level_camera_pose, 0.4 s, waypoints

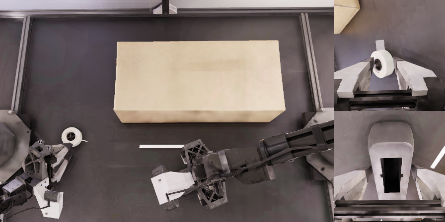R 80 759 60, -4 100 -1, -37 0 93, 60. L -264 780 121, 50 61 61, -22 78 -59, 29. Camera 815, -1 96 28, 100 1 0
R520690265496600499463500593060 L434695280550561561478578441029

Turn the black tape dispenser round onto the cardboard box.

R522692266499600500462500592061 L433687277538573556466568435060
